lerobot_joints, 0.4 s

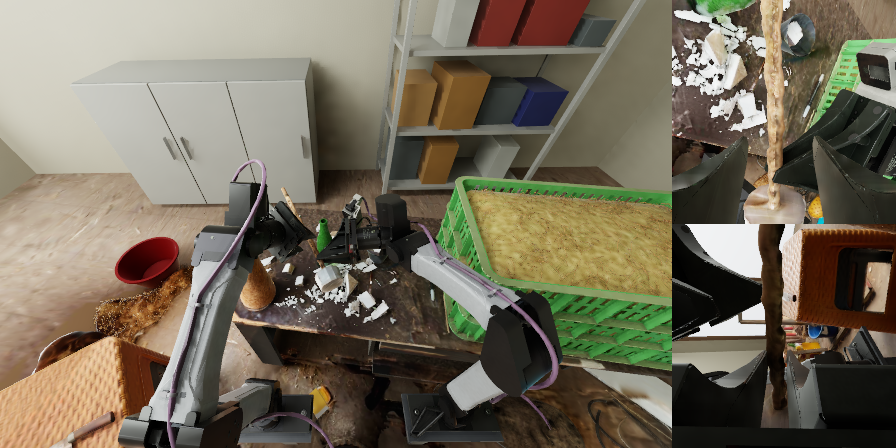R joints 27 89 73 -5 -59 61, 273 89 304, 3 98 -18, 17 -19 -97, 14. L joints -6 71 90 -60 14 -47, 295 133 335, 71 -32 -63, 28 -69 67, 47. Camera -106 49 802, 70 1 -71, 0 -100 -1
{"right_j1.pos": 26.9, "right_j2.pos": 89.3, "right_j3.pos": 72.5, "right_j4.pos": -4.7, "right_j5.pos": -59.5, "right_j6.pos": 61.0, "right_grip.pos": 16, "left_j1.pos": -5.6, "left_j2.pos": 70.7, "left_j3.pos": 89.9, "left_j4.pos": -60.0, "left_j5.pos": 14.3, "left_j6.pos": -47.0, "left_grip.pos": 54}

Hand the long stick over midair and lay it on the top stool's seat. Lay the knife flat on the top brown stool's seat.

{"right_j1.pos": 26.9, "right_j2.pos": 89.3, "right_j3.pos": 72.5, "right_j4.pos": -4.7, "right_j5.pos": -59.5, "right_j6.pos": 61.0, "right_grip.pos": 0, "left_j1.pos": -8.4, "left_j2.pos": 69.5, "left_j3.pos": 84.8, "left_j4.pos": -54.0, "left_j5.pos": 9.6, "left_j6.pos": -49.5, "left_grip.pos": 54}
